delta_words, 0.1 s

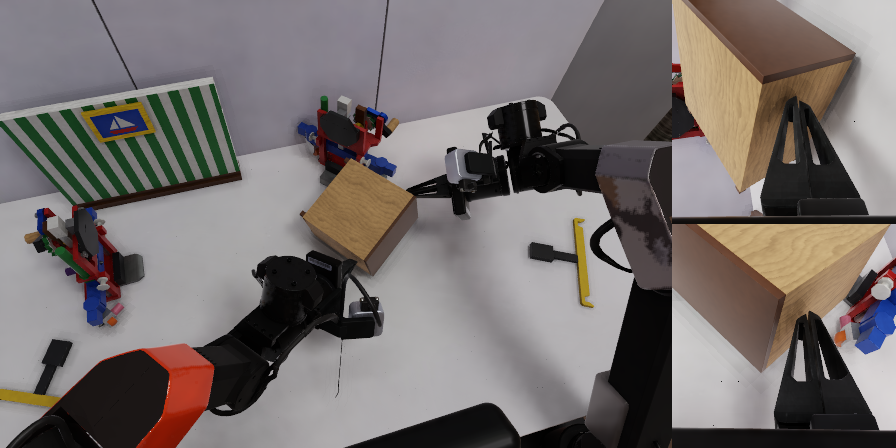R 122 572 411, -90 42 8, -7 -33 94, 0. L 22 602 297, 53 44 73, -3 87 -50, 0. Camera 663, 0 85 52, 100 0 0

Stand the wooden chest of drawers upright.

R left 11 near 18 tipnear 2 ccw 2 L right 1 up 23 away 3 tipaway 3 tipright 3
